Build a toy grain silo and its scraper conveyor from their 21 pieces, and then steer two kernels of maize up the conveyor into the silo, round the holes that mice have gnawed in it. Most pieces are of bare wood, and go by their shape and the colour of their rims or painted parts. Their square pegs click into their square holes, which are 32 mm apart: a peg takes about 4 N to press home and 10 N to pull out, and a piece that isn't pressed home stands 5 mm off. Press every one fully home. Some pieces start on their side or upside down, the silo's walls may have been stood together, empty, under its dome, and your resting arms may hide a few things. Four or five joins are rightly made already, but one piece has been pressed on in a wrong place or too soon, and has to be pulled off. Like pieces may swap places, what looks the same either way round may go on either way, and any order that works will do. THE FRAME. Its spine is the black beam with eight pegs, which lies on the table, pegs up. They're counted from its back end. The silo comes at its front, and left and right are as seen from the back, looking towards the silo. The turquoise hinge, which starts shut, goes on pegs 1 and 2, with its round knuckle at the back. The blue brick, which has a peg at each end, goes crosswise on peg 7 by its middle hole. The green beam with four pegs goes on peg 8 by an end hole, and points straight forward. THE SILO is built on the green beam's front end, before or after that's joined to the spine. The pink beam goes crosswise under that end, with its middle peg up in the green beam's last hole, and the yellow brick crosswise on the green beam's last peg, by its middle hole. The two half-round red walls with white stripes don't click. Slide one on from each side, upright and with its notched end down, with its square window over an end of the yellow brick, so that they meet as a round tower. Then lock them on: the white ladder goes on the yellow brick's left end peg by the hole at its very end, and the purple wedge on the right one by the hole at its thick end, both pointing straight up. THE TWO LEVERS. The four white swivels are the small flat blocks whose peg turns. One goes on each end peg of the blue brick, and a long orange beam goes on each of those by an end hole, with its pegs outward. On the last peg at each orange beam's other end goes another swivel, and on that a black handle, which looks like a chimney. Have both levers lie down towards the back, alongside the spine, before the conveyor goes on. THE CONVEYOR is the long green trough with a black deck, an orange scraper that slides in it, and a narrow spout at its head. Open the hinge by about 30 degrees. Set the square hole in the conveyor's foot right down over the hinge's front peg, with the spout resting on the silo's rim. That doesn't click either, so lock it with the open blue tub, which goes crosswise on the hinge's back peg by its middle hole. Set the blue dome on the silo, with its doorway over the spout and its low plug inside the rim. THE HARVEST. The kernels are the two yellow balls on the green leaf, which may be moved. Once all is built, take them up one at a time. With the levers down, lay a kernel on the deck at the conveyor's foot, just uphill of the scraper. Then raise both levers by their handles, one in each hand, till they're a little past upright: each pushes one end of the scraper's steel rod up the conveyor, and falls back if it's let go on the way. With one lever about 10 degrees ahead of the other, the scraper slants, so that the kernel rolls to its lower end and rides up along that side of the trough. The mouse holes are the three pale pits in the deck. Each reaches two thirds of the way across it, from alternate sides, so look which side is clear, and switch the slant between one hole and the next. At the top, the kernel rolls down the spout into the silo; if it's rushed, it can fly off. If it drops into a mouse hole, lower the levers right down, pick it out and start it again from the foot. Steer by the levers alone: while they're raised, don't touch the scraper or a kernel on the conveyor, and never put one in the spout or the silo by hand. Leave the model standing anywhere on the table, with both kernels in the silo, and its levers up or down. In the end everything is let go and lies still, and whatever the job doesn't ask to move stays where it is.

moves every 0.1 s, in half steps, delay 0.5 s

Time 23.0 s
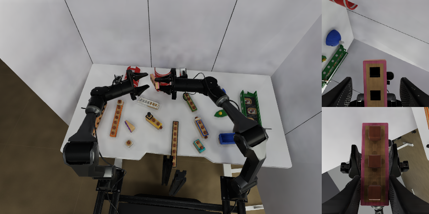C560 R499669378403517519508591460031 L487673385584516552493409540054

R616628558561494428490
R622626552559488426490
R627622543553482424490
R633620539549478424490
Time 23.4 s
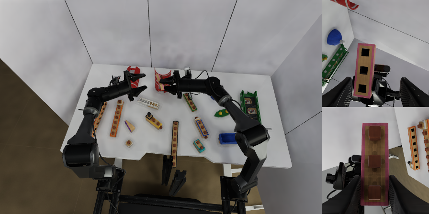C560 R509681385409532526528594481031 L486673384584516551493409540054

R638618530545474423490
R642618524541470423490
R645618516537466423490
R647616510533462422490
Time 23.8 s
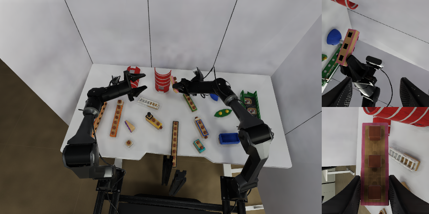C560 R527700393424554536561578512031 L486673384584516551493409540054

R642616502525460426490
R638614496521458428490
R606598493512466445490
R576584493507474461490
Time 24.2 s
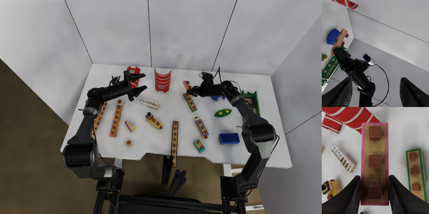C560 R549716396443572540582543538031 L486673384584516551493409540054

R540554495502486478490
R520532499501492488490
R512518499500498494490
R508516499
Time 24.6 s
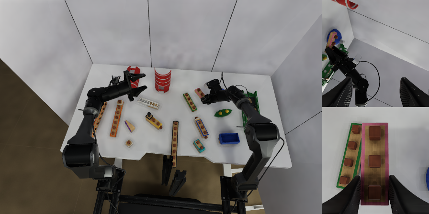C560 R570732395463584541580506560031 L486673384584516551493409540054

R508516499
R508516499
R506514498
R504510498
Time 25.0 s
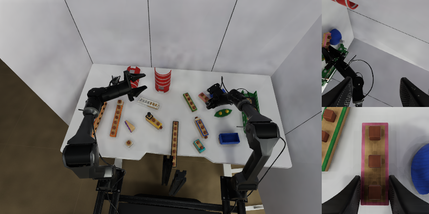C560 R574737395467586540576499565031 L486673384584516551493409540054

R502504500
hold
hold
hold
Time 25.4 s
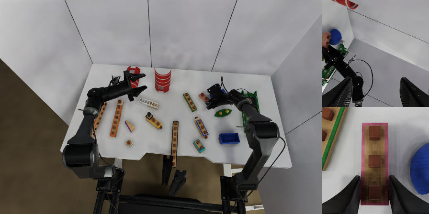C560 R575738395468586540576498565031 L486673384584516551493409540054

hold
R504512498
R508526495500498500490
R510532493
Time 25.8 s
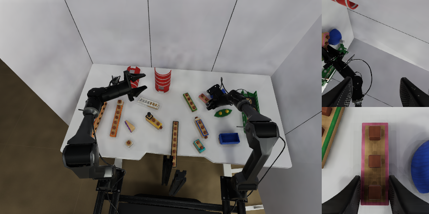C560 R575739395469586539576498565031 L486673384584516551493409540054

R508530493
R502518496500500500525
R500508498500500502525
R498502498500500502521
R496502498
R496502496
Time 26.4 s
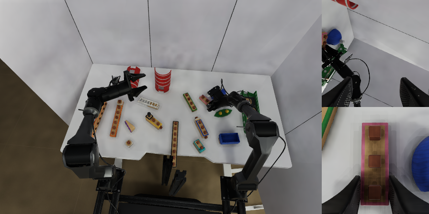C560 R577743394469587539575498566031 L486673384584516551493409540054

R496502496
R498502496
R503486490
R511470485
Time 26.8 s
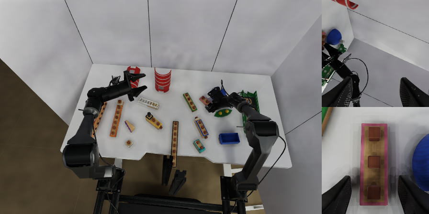C560 R577744394469586539575497566054 L486673384584516551493409540054

R518440475
R524414464498502500500
R484418477494512496500
R446434496490524495500
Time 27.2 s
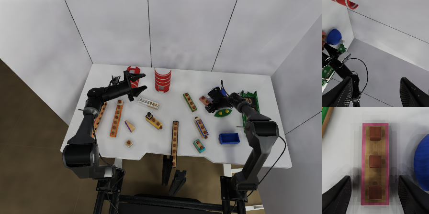C560 R577744394468587539575498566054 L486673384584516551493409540054

R399458521492534497500
R372470537498538498500
R365492546504536502500
R367510549508534505500
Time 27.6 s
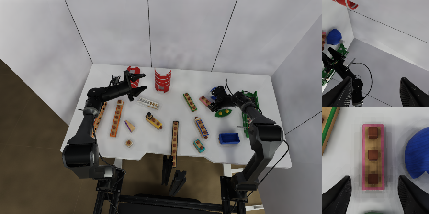C560 R580734390469586540577498563054 L486673384584516551493409540054

R403522547508524505500
R437526543508516503500
R468514528506506502500
R487502519506504502500
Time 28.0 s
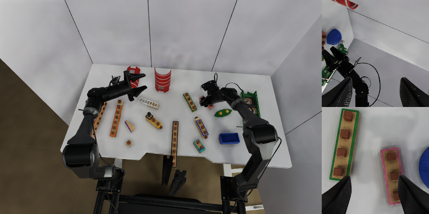C560 R558730396479588542589498546054 L486673384584516551493409540054

R495490512506500500500
R497486510506500500500
R497488510
R497488508
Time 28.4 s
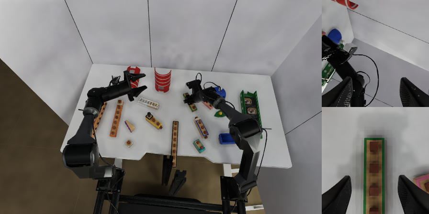C560 R548736400482588545592499539054 L486673384584516551493409540054

R496490506
R496494504
R496496502
R498496500
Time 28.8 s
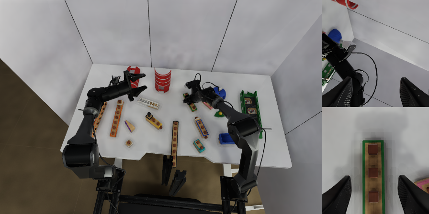C560 R548736401482587546592498539054 L486673384584516551493409540054

hold
hold
hold
R497514508
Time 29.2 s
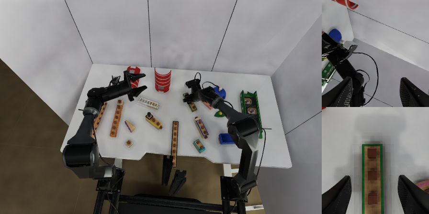C560 R548735402482586547592498539054 L486673384584516551493409540054

R491528517
R487540521
R487546521
R491538519
R493528517
R495516510
R498510504
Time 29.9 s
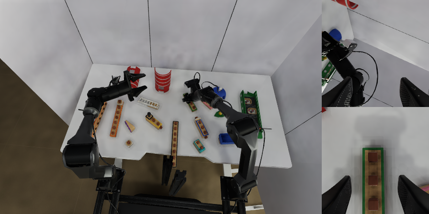C560 R546738404482586548592498539054 L486673384584516551493409540054

R500504502
R500504500
R500504500500500500460
R500504500500500500460
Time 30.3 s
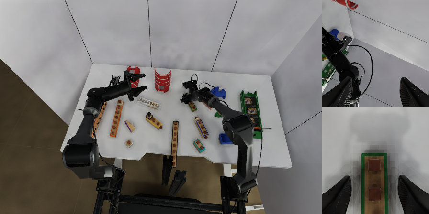C560 R545743406482586547592498539054 L486673384584516551493409540054

R500504500500500500460
R500504500500500500470
R500504500500500500470
R500504500500500500470
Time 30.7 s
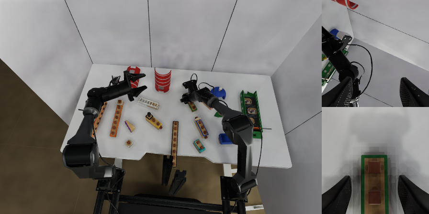C560 R545743406482586548592498539041 L486673384584516551493409540054

R502482498
R502462498
R517426487488524501490
R534394476480550503490
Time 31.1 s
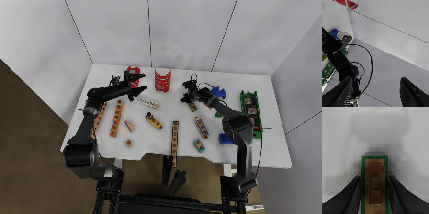C560 R545743406482586548592498539031 L486673384584516551493409540054

R562400466476586502490
R583428458476610500490
R599464455484624495490
R607484454493630492490
R604498461507624489490
R598508467519618487490
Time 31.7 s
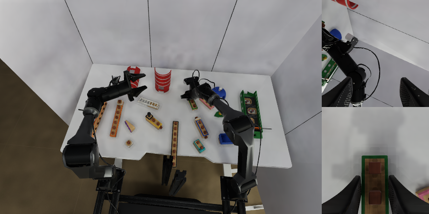C560 R548731405491589544598501518031 L486673384584516551493409540054

R570524475517584489490
R549536479509556489490
R523534482501526492490
R507526483498510494490
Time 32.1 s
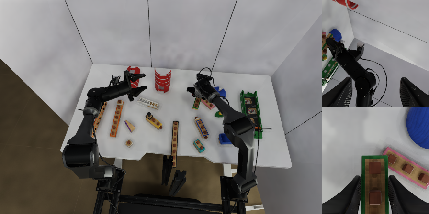C560 R564728400525590535584498445031 L486673384584516551493409540054

R503512486498504496490
R503504490
R506500494
R508498493
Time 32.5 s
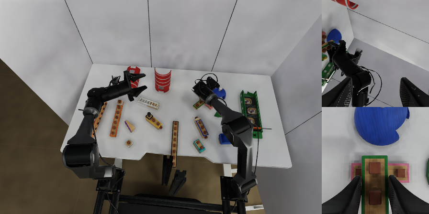C560 R569733398539586532563501423031 L486673384584516551493409540054

R508498493
R506498494
R504498496
R504498498
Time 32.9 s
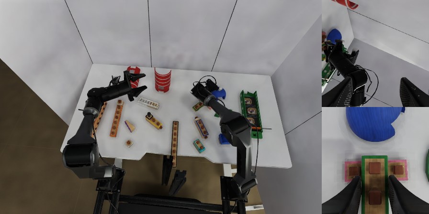C560 R569734398539586532563500422031 L486673384584516551493409540054

R504498498
R502498498
hold
hold
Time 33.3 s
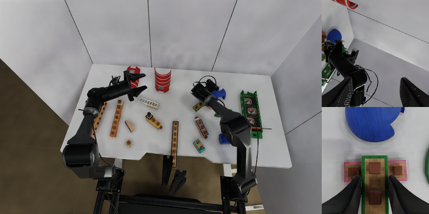C560 R569734397540586531563499422031 L486673384584516551493409540054

hold
R498502496500498500490
R494508494500494500490
R494510496
R494508502
R492506507
R492510507
R494508504
R494508504
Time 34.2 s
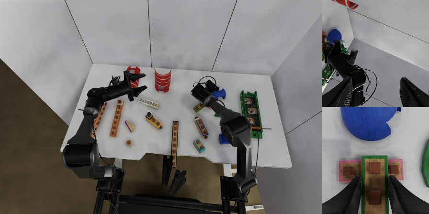C560 R570736395541586530563496423031 L486673384584516551493409540054

R492508505
R492508503
R494508502
R494508502
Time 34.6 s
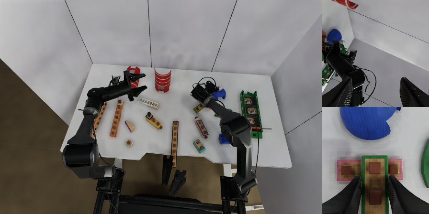C560 R570736396541586531564497423031 L486673384584516551493409540054

R494508502
R496506502
R496506500
R498506498
R498506500
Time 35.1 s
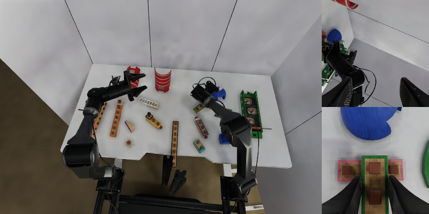C560 R570736396540586532564498423031 L486673384584516551493409540054

R498506500
R498504498
R498504498
R500504500
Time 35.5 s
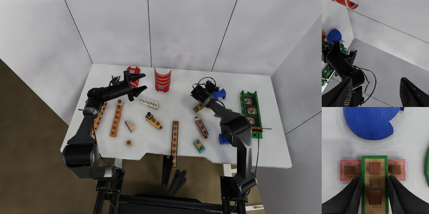C560 R569737396540586532565499424031 L486673384584516551493409540054

R500504500
R500504498
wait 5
R496502500
R494502500
R492502501
R490502501
R490502501
R496496500
R498490502
R498490502
R498490502
R498490502
R496492502
R498494502
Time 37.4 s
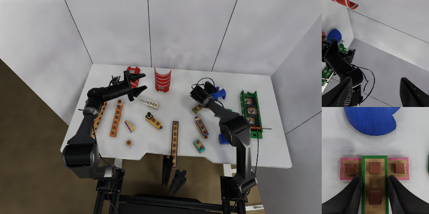C560 R568738396539586532565498424031 L486673384584516551493409540054

R500494502
R502496500
R502496500
R502496500
R504496500
R504496500
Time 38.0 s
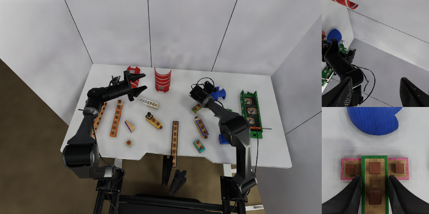C560 R567737397539586532565499424031 L486673384584516551493409540054

R502496500
R502496500
R502496500
R502496502
R502504502
R500512500
R498518502
R498524500
R498530500
R498534500
R498534500502498502490
R498532500502498504490
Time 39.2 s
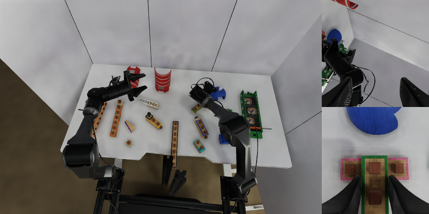C560 R567737396539586532564499423031 L486673384584516551493409540054

R498528498498498504490
R500524498490498505490
R498524498490498501490
R496524498492498495490
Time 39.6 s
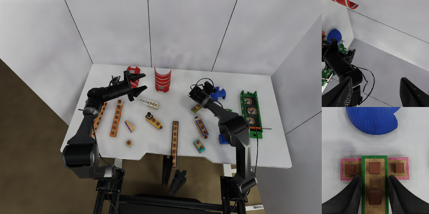C560 R567738397540585533564500423031 L486673384584516551493409540054

R498524498500500496490
R500524498504500498490
R500524498
R500524498498498504490
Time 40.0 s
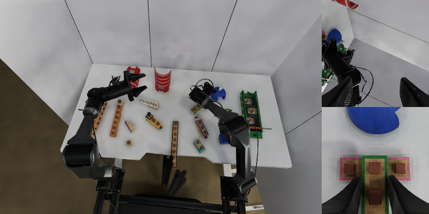C560 R567739397540586532565499424031 L486673384584516551493409540054

R500516498496498506490
R498506498494498506490
R498498496496498506490
R498490496
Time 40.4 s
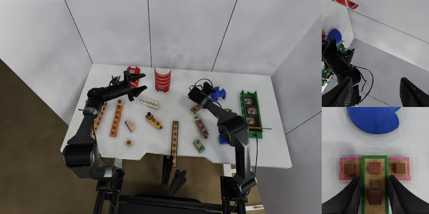C560 R567739397542584534564499423031 L486673384584516551493409540054

R498492498
R500494500
R500494502
R500494502
